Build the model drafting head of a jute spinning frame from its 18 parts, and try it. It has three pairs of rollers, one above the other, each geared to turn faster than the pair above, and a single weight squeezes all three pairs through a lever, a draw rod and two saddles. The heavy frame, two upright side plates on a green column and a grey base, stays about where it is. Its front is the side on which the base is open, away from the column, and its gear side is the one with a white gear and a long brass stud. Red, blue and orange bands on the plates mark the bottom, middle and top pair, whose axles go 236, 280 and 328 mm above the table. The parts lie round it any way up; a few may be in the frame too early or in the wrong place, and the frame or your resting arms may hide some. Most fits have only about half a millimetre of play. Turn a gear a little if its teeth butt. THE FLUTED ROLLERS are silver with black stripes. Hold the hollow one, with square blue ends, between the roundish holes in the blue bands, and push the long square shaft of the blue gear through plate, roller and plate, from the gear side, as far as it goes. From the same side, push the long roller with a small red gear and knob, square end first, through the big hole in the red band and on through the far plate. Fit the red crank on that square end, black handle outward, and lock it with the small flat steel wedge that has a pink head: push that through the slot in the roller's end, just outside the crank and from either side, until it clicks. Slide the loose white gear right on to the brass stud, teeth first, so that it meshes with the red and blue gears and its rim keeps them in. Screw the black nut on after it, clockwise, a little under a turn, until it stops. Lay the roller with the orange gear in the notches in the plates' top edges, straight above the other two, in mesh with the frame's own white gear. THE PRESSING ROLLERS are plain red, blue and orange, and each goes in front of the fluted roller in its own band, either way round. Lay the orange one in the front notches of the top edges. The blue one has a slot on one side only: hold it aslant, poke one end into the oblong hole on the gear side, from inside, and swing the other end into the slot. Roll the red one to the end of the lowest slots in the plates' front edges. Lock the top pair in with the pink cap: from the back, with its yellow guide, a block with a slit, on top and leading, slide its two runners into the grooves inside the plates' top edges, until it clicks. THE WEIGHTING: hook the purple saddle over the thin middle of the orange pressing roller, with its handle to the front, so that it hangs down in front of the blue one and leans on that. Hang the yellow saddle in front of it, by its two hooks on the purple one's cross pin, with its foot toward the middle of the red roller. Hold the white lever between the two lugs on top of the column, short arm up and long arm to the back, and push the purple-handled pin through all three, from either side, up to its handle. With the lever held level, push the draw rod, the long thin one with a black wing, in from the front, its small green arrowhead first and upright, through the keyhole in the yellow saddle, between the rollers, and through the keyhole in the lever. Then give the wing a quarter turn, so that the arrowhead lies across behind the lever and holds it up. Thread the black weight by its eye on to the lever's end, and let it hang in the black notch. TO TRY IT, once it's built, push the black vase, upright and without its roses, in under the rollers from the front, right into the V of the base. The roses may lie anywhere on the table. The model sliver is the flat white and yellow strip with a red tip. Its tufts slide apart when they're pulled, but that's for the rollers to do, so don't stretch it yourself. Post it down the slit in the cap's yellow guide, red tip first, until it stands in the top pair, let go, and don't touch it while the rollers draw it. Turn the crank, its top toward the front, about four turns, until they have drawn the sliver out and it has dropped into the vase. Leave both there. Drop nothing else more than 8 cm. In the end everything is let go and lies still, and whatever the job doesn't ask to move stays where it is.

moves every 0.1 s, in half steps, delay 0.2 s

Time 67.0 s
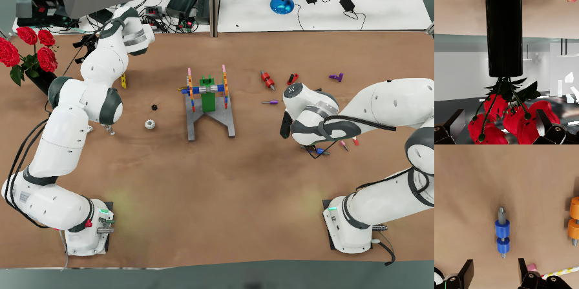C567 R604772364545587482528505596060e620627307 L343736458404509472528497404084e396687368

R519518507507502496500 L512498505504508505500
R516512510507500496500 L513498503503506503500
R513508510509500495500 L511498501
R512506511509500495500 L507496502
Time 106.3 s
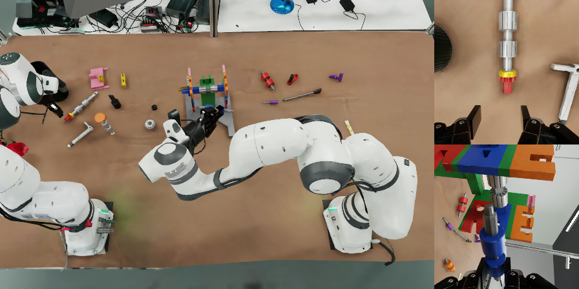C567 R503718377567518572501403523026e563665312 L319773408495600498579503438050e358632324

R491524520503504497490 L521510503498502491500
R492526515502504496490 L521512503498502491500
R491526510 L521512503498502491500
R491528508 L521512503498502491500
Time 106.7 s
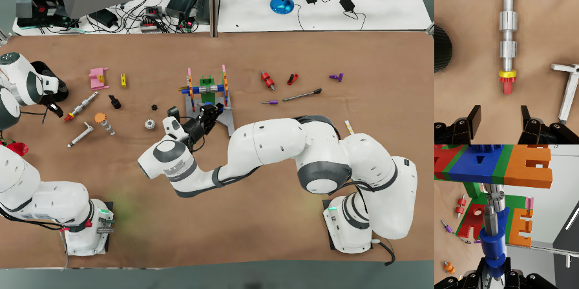C567 R502718379567517572502402522026e562666312 L319773408495600498579503438050e358632324

R492526506 L521512503498502491500
R492526506 L521512503498502491500
R494524505 L517510502498502494500
R494524505 L510508499
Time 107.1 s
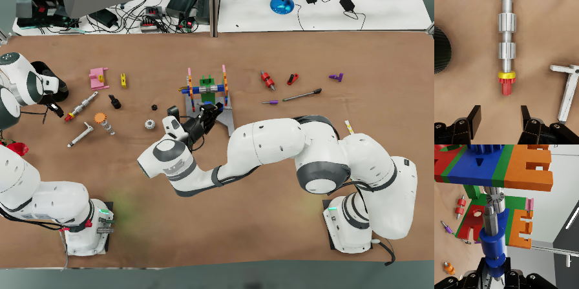C567 R502718379567517572502402522026e562666313 L321774408497600499578502438050e358632325

R494524505 L504504499
R494524505
R494524505
R494524505 L503498497
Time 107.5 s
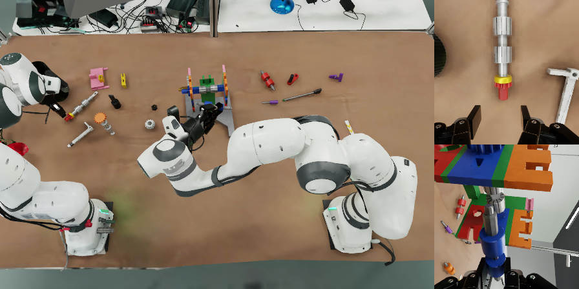C567 R502718379567517572502402522026e561667313 L322775408498600498578501437050e358633326

R497518503 L503498497
R499508498 L503498497
L502498496
R500494497 L502498496
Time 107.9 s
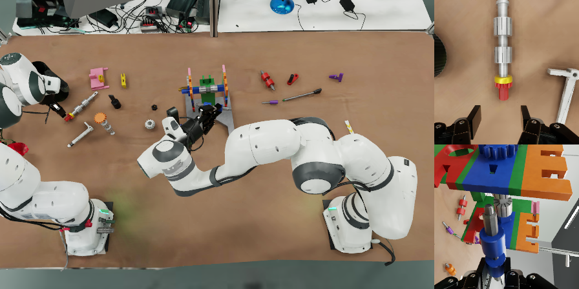C567 R501722380568516571501402521026e560670313 L322775408498600498578501437050e358633326

R500494497
R502496499
hold
hold
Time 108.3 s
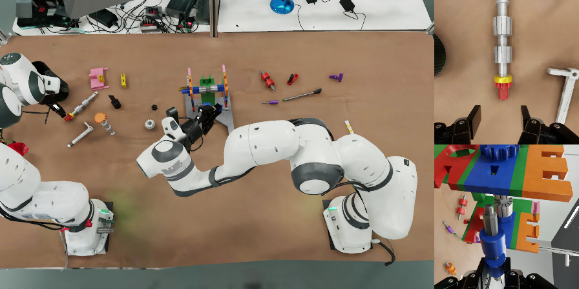C567 R501721380568516571501402522026e560670313 L321775408498600498578500437050e358633326

hold
hold
R501500507497500500490
R498502517493498501490
R496502524491498502490
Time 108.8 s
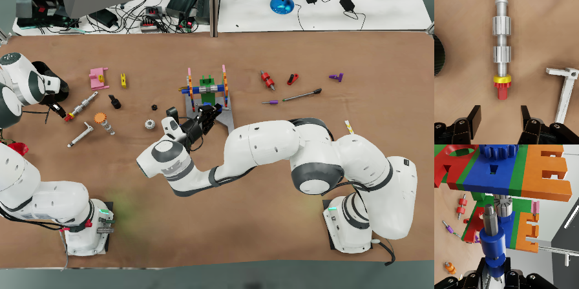C567 R501721380569516571500402522026e560670313 L322775408498600498578500437050e358633326

R494504531488498505490
R492506528489498506490
R492508528489498506490
R492510525489498506490
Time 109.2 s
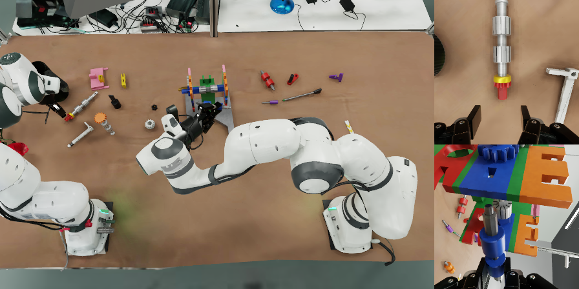C567 R501720382569518570500403525026e560670314 L322775408498600498578500437050e358633326

R491512523489498506490
R491512523489498506490
R491514523488498507490
R491514520489498506490
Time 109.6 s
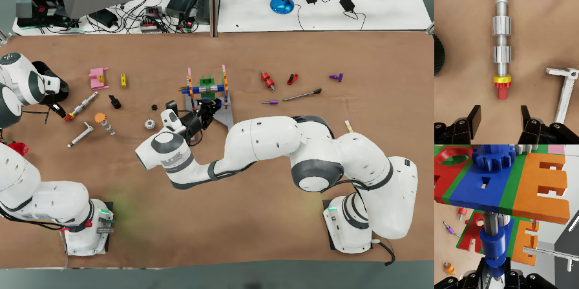C567 R500720385568520570500404528026e560670315 L322775408498600498578500437050e358633326

R494516515491498508490
R495516509492498506490
R494516505494498505490
R495516504494498505490
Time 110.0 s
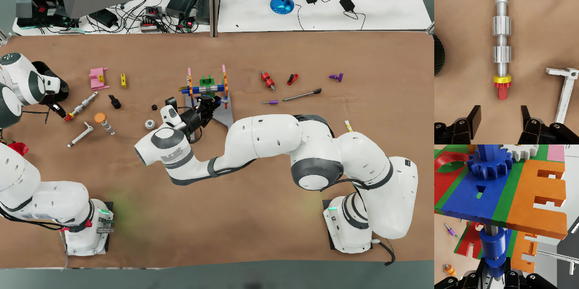C567 R500720387568522570501404530026e560671316 L322775408498600498578500437050e358633326

R495516504494498505490
R495514504494498505490
R497514503494498505490
R497514503494498505490
R497514503494498505490
R497514503494498505490
R497514503494498505490
R498512501494500505490
R502510499495500504490
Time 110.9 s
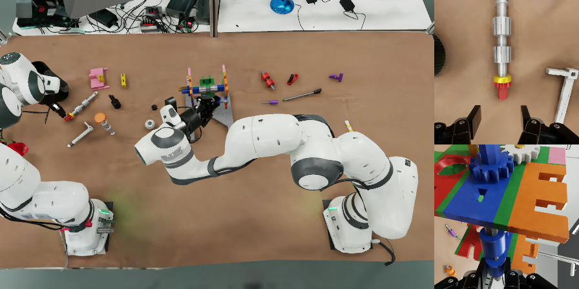C567 R499720388567523570501405530026e561671316 L322775408498600498578500437050e358633326

R503508497
R502506496
R503504495
R503504495
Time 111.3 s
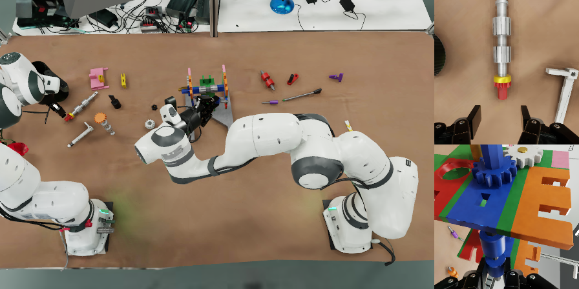C567 R499721388567525570502405532026e561670316 L322775408498600498578500437050e358633326

R503504495
R503504495
R503504495
R503504497
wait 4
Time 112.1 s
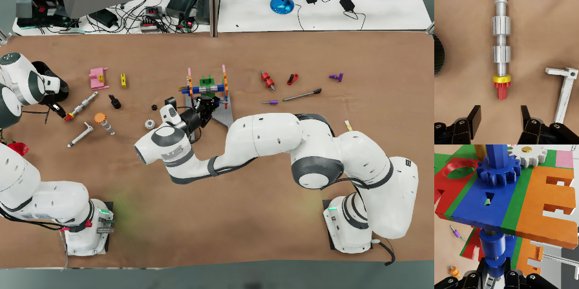C567 R499722388567526570502406533026e561670316 L322775408498600497578500437050e358633326

hold
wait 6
R497500497
R496500495
R496500495
